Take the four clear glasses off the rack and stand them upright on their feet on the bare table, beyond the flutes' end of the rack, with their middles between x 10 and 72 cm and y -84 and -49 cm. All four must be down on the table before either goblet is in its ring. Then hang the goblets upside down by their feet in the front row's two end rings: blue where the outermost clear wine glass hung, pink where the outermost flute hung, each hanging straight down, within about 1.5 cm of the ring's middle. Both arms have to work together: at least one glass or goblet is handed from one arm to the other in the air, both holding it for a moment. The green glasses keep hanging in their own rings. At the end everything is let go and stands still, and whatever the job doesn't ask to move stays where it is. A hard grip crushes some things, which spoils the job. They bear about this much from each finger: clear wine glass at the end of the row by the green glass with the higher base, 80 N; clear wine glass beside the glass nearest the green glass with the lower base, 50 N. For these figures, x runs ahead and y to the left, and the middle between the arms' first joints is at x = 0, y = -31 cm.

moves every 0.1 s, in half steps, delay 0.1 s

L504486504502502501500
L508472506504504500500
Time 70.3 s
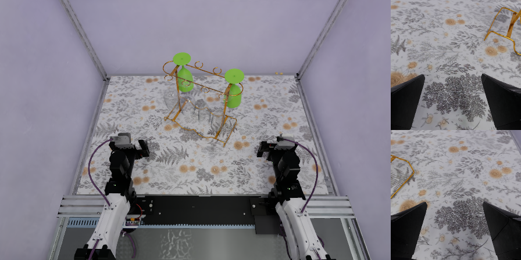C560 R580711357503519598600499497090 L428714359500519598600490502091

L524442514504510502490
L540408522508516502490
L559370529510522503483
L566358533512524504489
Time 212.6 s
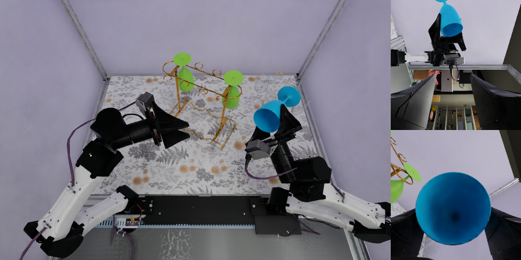C560 R548629340456463582549414487078 L491628325594501535501400501056

R399500465505460462490
R413500468505466467490
R407500458505460467490
R407504454506460465490
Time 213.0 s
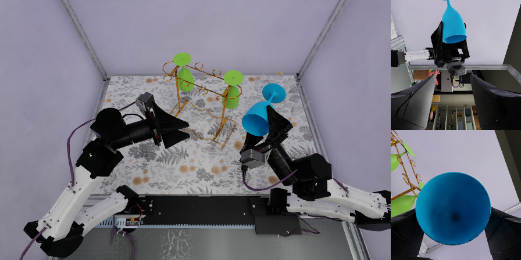C560 R539627336441467574541409493078 L491628325594501535501400501056

R418504459506464470490
R414506448507460468490
R412510443508458466490
R425510449508464470490
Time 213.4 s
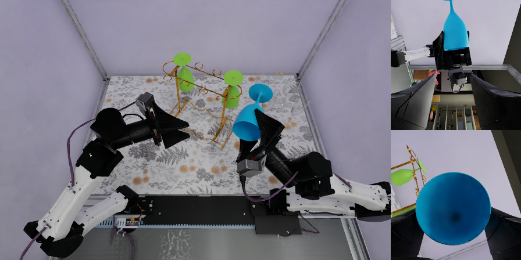C560 R530626330427474563533406499078 L491628325594501535501400501056

R421510438509460469490
R421514434508460466490
R431512441508466470490
R431512432508462470490
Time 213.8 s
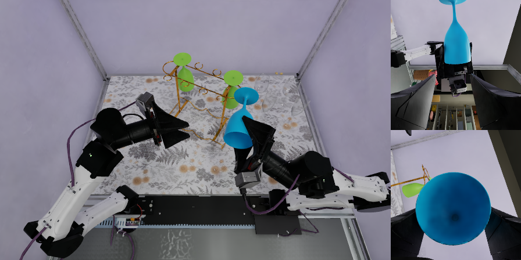C560 R522624321414481548523403502078 L491628325594501535501400501056

R436518432509462469490
R443516436509466473490
R444516437508466475490
R450520444509472478490
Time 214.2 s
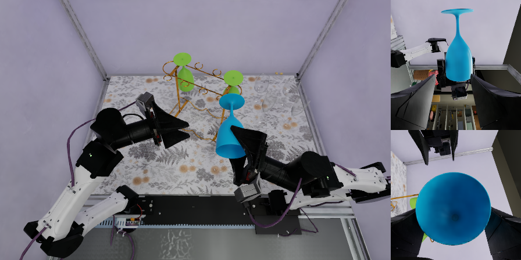C560 R516624313407488535514401504078 L491628325594501535501400501056

R454518448509474478490
R459514453507476481490
R468512466507482486490
R471516472506486487490
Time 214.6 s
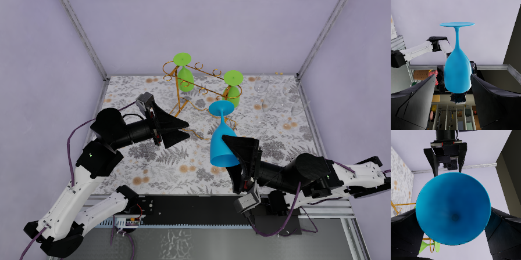C560 R512625308404495526506400503078 L491628325594501535501400501056

R470518474505486489490
R469518473505486489490
R469516473505488489490
R469514473506488492490
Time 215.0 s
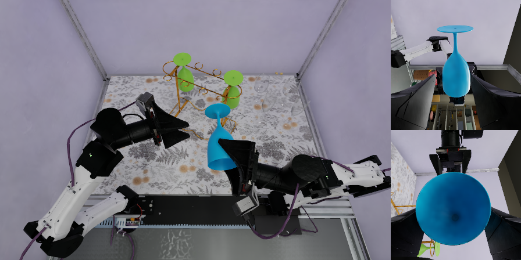C560 R510627306403498524503400503078 L491628325594501535501400501056

R470514474506488492490
R476510481505490494490
R479508485505492494490
R482506487504492496490
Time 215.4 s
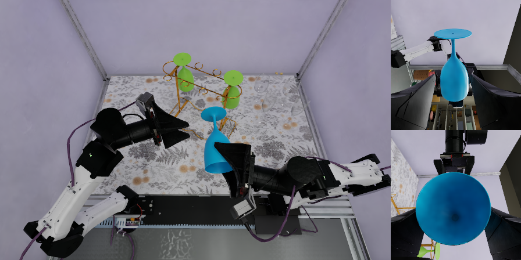C560 R508628305402500522501400502078 L491628325594501535501400501056

R484506487504492496490
R485506486504492496490
R484504487504492496490
R484504487504492497490
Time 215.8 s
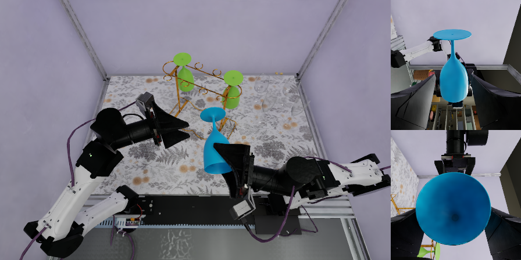C560 R508628305402500521500400502078 L491628325594501535501400501056

R486504488504492497490
R484504487504492497490
R484504487504494497490
R486504488504494497490
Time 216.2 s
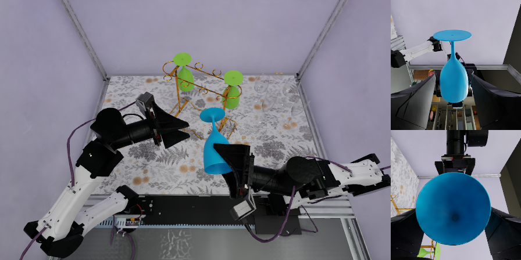C560 R508628304402500520500400502078 L491628325594501535501400501056

R486504488504494497490
R485504490504494497490
R485504490504494497490
R485504490504494497490
R485504490504494497490
R486504488504494497490
R487504489504494497490
R489502490504496497490
R490502493
R490502493
R490502493
R490502493
R490502493
R492502494
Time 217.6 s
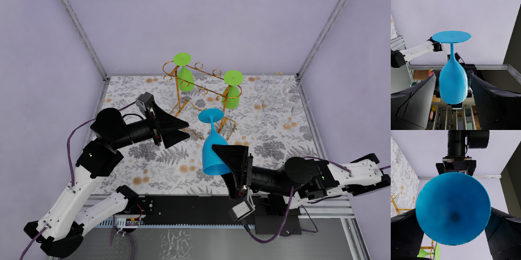C560 R507629304402501520499400502078 L491628325594501535501400501056

R494500495
R496498496
R496498496
R496498496 L513500504
R496500496 L524500510499500497500
R496500496 L542500514
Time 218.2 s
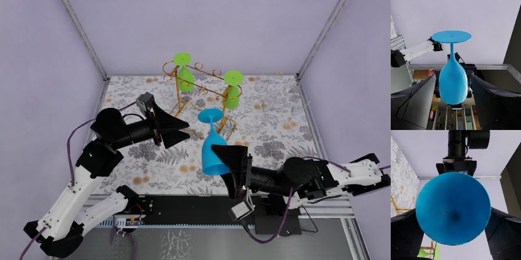C560 R507628304402501520499400501078 L492628324594501534501400501056

R496500496 L548496520500500496500
R496500496 L555498523
R496500496 L551496523498496495500
R496500496 L532490516501494494500
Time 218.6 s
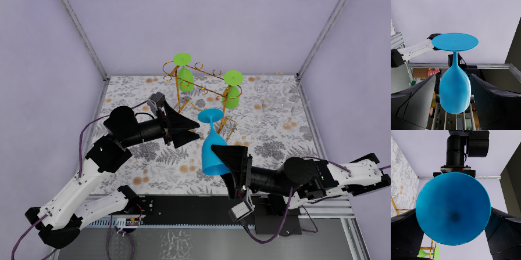C560 R507628304402501519499400501078 L501631326595503531502400504056

R496500496 L522480509503494490500
R496500496 L521478508503494490500
R496500496 L522484509502496492500
R497500496 L525490508501498494500
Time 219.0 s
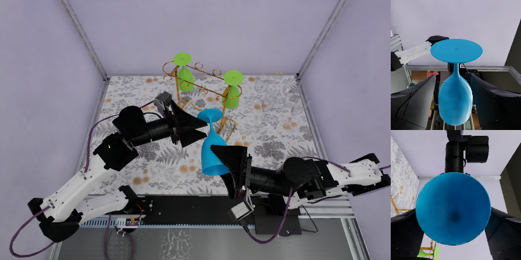C560 R506628303402502519498400501078 L505630326595501532500400503056

L521490508501496494500
L520488505501496494500
L513488504501498494500
L514492507501498494500
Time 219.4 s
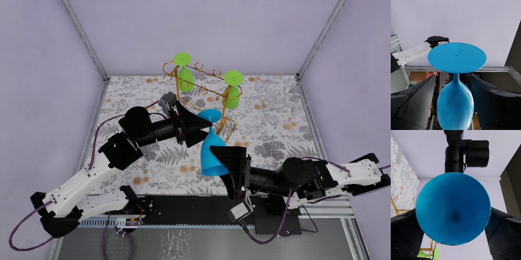C560 R506629303402502519498400501078 L508630327595500532499400503056

L514492507500498496500
L516492504
L512494504500498496490
L507492504500498496490
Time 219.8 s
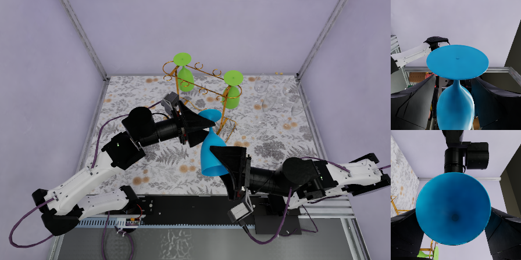C560 R506629303402502519498400501078 L510630327595500532499400503054

L503488504501498494493
L501490503
L501492503
L501494503
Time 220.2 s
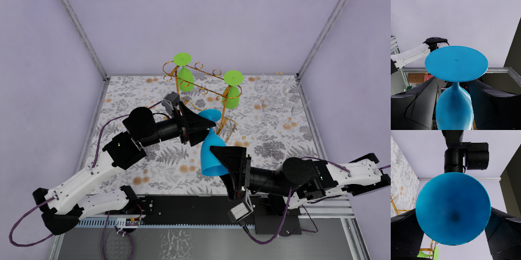C560 R506629303402502519498400501078 L510629327594499533498400503046

L501496503499498497476
L502496501499498497476
L501496503499498497483
L502496501
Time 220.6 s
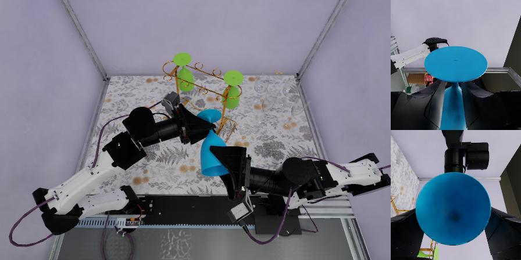C560 R506629303402502518498400501078 L510629327594499533498400503023

L501496503
L501496503
L502496501
L502496501499500497478
L502496501499500497478
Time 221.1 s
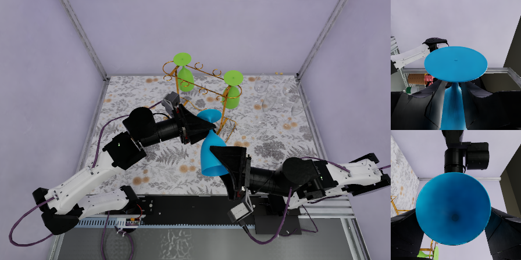C560 R506629303402502518498400501078 L510629327594498534497400503014

L502498501500500500488
L502500501500500500490
L502500501500500500490
L502500501500500500490
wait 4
R500498500501500503514
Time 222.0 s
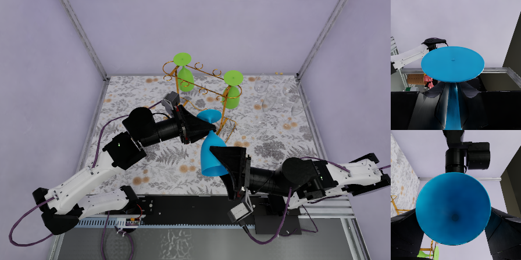C560 R506629303402503518498400501078 L510629327594498534497400502011

R500498500501500503513
R500498500501500503512
R497508501
R497508501
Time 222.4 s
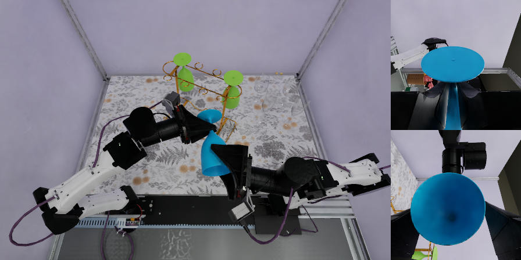C560 R506627303402500518500400500090 L510629327594498534497400503011

R497508501
R496510500
R513510502
R530508504
R557512506 L486498497
R579516508 L472498497
R572522507499500493500 L470500496
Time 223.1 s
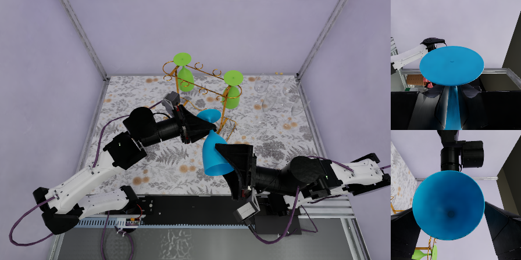C560 R513626302401498516502400500091 L510628328594497534496400503011

R546542489498494481500 L446514500505498507490
R518564469495486469500 L428528505509496513490
R490576466497486461500 L438532503507496513491
R485584459495484457500 L440544504513494520491
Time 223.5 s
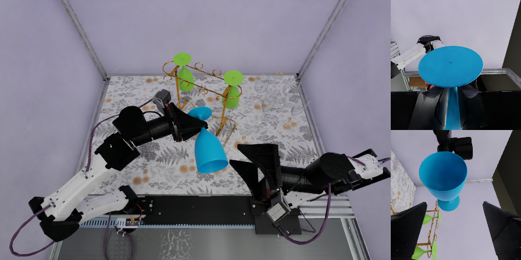C560 R521625298400498505502400502091 L500628330592497540498400498011

R481588453494482454500 L447556507517492524491
R481580457495484460500 L456556512514492525491
R483588445495478457500 L453560519516488526491
R487592442495478455500 L454556517520490528491
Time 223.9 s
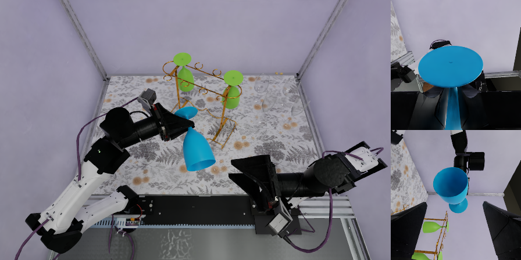C560 R519631292401511496489401504091 L493632332589501545507401489011

R493580447495480460500 L460552513516492526491
R495584437495476457500 L458552517520490528491
R501588436495476455500 L459552515521490529491
R504580446495480460500 L464548513519490525491
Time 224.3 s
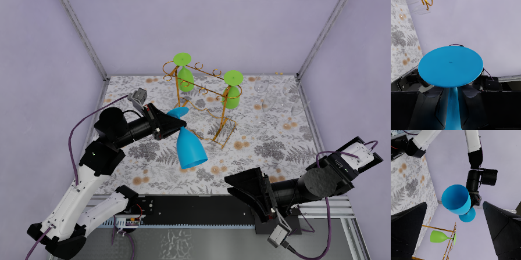C560 R518638283404523483476403504091 L486637336585506552520404479011

R512582441497478456500 L463548520520488528491
R517586439498476454500 L464550522521488529491
R519576449498480459500 L468546524517488524491
R526582444499478457500 L465548530518486527490
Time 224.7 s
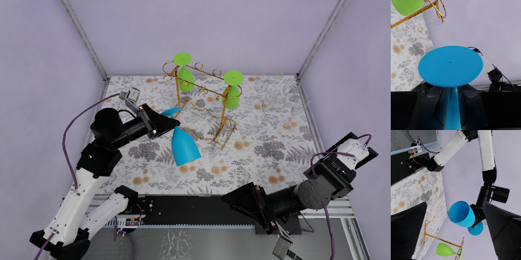C560 R518645273412536469462408502091 L481641340580509559532410470011

R533584443498478454500 L466546532521484529491
R531572451498480459500 L470538530519486525491
R538574447499478457500 L468542538521482526491
R545574446498478454500 L465540543524480528491
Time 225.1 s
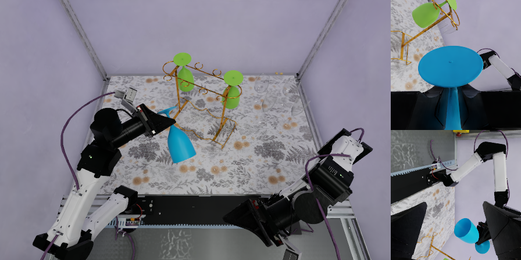C560 R521651264422546458450413498091 L477645344575511565544418463011

R543568454500482460500 L470536538520482523491
R550568449499478457500 L466532546523480525491
R554570451500476455500 L466524550530480526491
R549562460500480460500 L469520545527482522491
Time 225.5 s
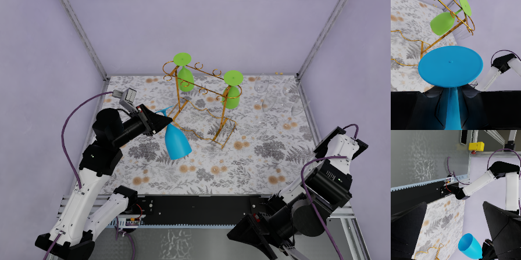C560 R527657255435554447439421493091 L474650349569514571557428460011

R556564454498478459500 L468522551528480525491
R561564450497476456500 L468520555530480526491
R556560459500478460500 L471518550525482521491
R558570455502478456500 L470518556526480524491
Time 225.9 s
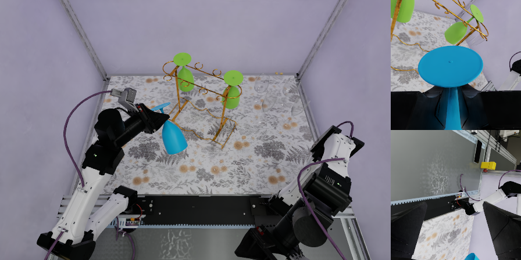C560 R533660246450558436432428488091 L470653355562513578568441456011

R562578453504476455500 L469516558528480525491
R559576458505478458500 L472510551527482522491
R562584457506476456500 L471512555528482525491
R561586454507476454500 L468508555530480526491
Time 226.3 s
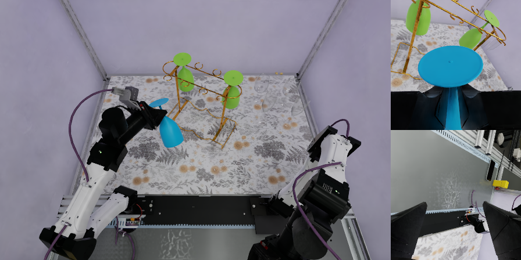C560 R539666239467563430425437480091 L468656362555511583577454455011

R557580457507478459500 L470506552526482524491
R563578451505474458500 L469506554528480525491
R564576447505474458500 L468506555529480528491
R560568456506476461500 L471504550526482524491
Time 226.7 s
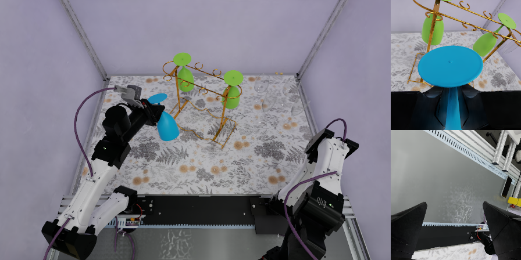C560 R546673230486566427420449469091 L465657369548507588585469457011

R564566452505476458500 L472504555528480525491
R568564449504474457500 L471500557530480526491
R564558456504476460500 L474500552527482522491
R568560453505474458500 L482498554527484522491
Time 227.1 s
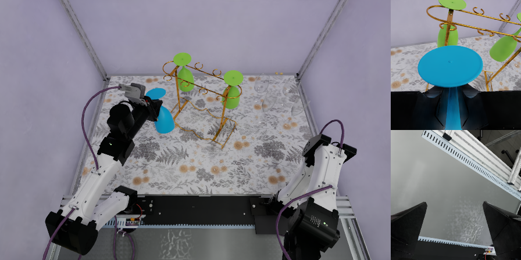C560 R553679221505566425419459459091 L462659377540504591591485461011

R570560450504474455500 L486494555529484519491
R565556459504476460500 L491492549526486515491
R569556456505474458500 L495486542524490510491
R572552453504472455500 L502472532523494503491
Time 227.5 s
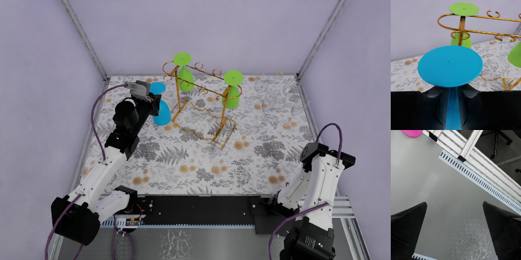C560 R559684212522563425419469450091 L461660385534499594594497466011

R567548460504476460500 L504468524522496500491
R571548457505474458500 L502474514516498499491
R573544456504472455500 L499478506513498497491
R567540464504474460500 L497482501508500497491
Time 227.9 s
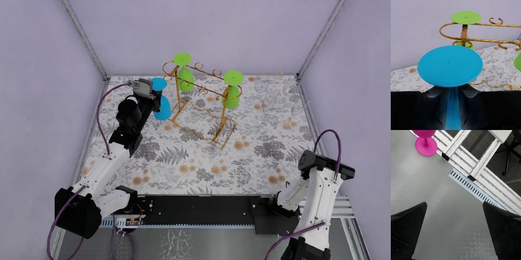C560 R567687202540556428423478440091 L461658388534493594594500466011

R571540461505472458500 L497486501506500496491
R573532461502470456500 L498490499
R565526468502472461500 L500492500
R567526464502470461500 L500492500
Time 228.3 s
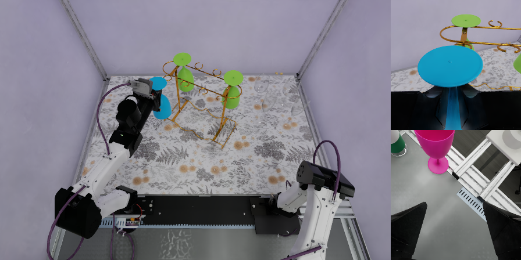C560 R575693194557548433429488431091 L461657388534492594594500466011

R567518464501468462500 L498492499
R563512469500470464500 L498492499
R558510473501472467500 L498492499
R550508485503476472500 L500492500
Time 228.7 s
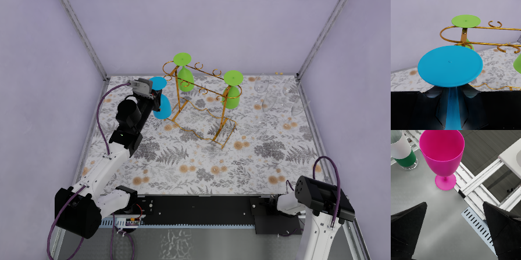C560 R582696186570538440437493422091 L461657388534492594594500466011

R545504487504478475500 L500492500
R540506491504480478500 L500494500
R531508500510484480500 L498492499
R528516507513488482500 L498492499
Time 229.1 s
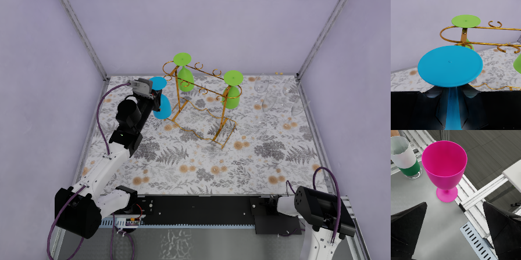C560 R586696182577531444444492418091 L461657388534492594594500466011

R527518513515488483500 L498494499
R529522514517490484500 L498494499
R527526513517490484500 L498494499
R527526513517490484500 L498492499
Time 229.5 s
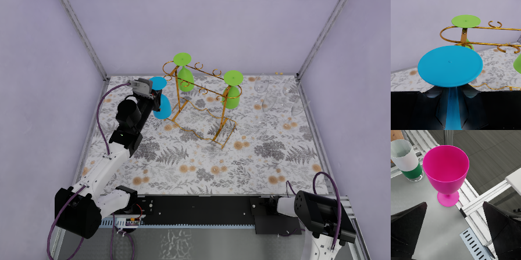C560 R588697181580529447446494416091 L461657388534492594594500466011

R522524513516490486500 L500494500
R519520516518492487500 L500494500
R515516519517494488500 L500496500
R513512520516494490500
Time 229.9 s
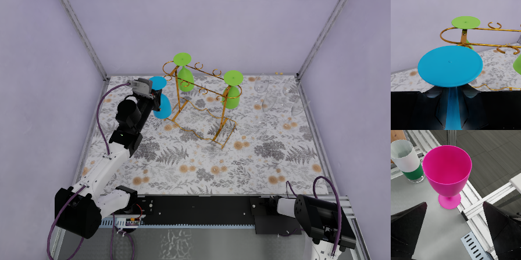C560 R589698180581528449448495415091 L461656388534491594594500466011

R512514521516494490500
R512514521517496488500
R513518524519496489500
R514520525519496489500
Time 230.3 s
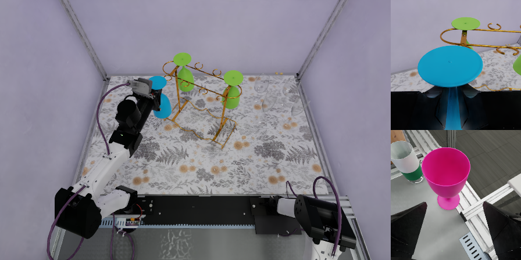C560 R589697180581528449448494415091 L461656388534490594594500466011

R513520524519496489500
R513520524519496489500
R513520524519496489500 L500504500
R513520524519496489500 L500506500
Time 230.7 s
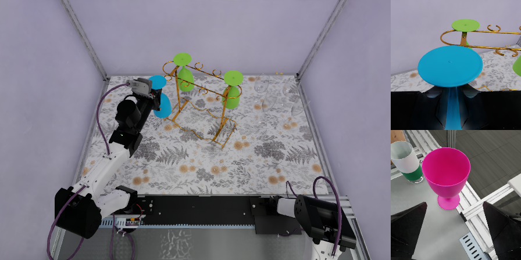C560 R590697180581527449448494415091 L461655388534489594594500466011

R513520524519496489500 L501506498
R513520524519496489500 L500506500
R510520521518496491500 L500506500
R507516517514498494500 L498504499
R504512513509498496500 L501504498
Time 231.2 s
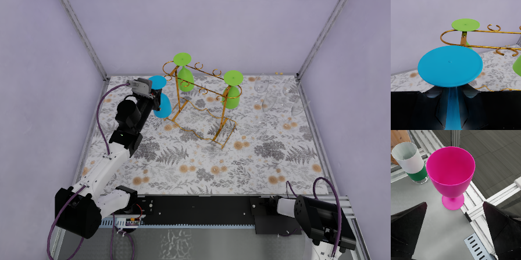C560 R591699181583527451450500414091 L461656388534489594594500466011

R504508509506500496500 L501504498
R503506508506500496500 L500504500
R503508508505500498500 L498504499
R503508508 L498504499
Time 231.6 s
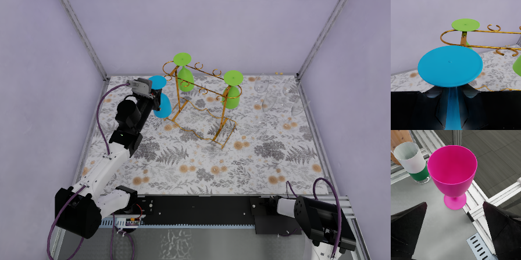C560 R591699182583527452450501414091 L461656388534489594594500466011

R503508508 L501504498
R503508508 L500504500
R503508508 L500504500
R503506508
R503506508 L501504498
R501506507 L501504498
R502506505 L500504500
R502504505
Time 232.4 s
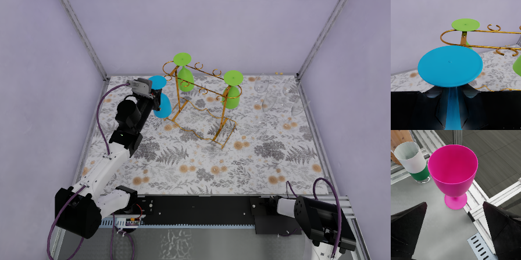C560 R591699182583528452450502414091 L461656388534489594594500466011

R513508497503496499500 L504502506500500500491
R521508490503492499500 L508502511503500499491
R538512478503484499500 L513500518505502498491
R545510464501480498500 L514498521508502497491
R548506461497480501500 L517494520511502496491
R549508469496480500500 L518490518511502496491
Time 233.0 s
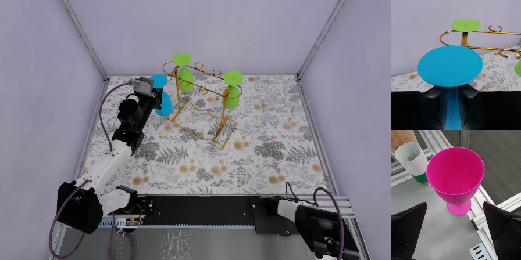C560 R598702178587528460457505410091 L463657391534487593594500466011

R545508478496482500500 L518490518511502496491
R542506478496482500500 L515490519511502496491
R532504480496486500500 L513490515511502496491
R529502483496488500500 L511488514511502496491
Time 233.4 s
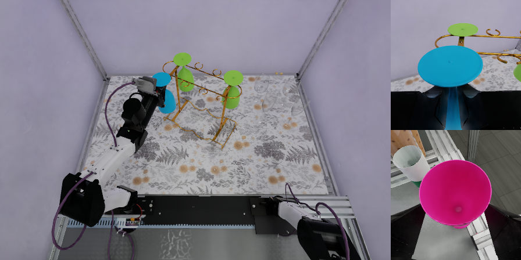C560 R605705175591528468466505406091 L466657394535484592594500465011

R517498488496492500488 L508488506509502496491
R507494490496494500488 L507490504506502496491
R500490491496498500491 L504494500
R499490493 L504498500
